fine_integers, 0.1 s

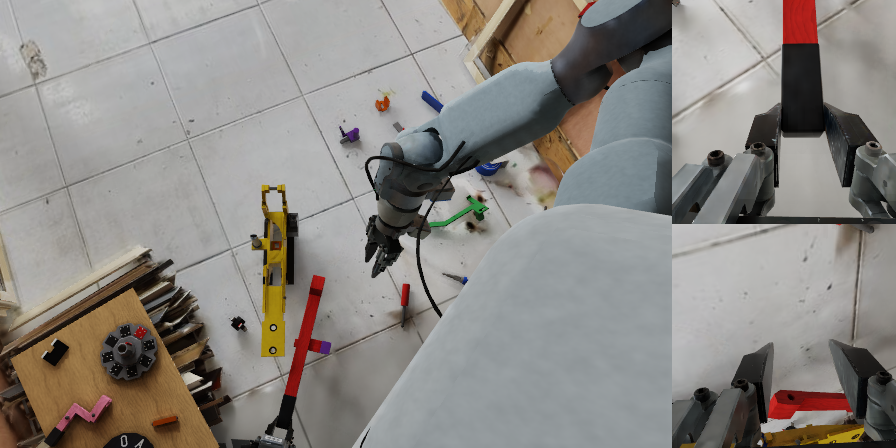R 230 -216 106, -6 44 -89, -77 55 33, 38. L 189 124 66, 28 -65 -71, -92 -40 0, 26. Camera 124 44 1181, 19 -26 -95, -80 -60 0
23022,-21638,10635,-12652,26396,6600,3842,18925,12430,6582,21539,-14054,8892,2572

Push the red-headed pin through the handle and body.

21600,-23256,8702,-16174,24454,7892,3862,18926,12437,6575,21543,-14055,8890,0
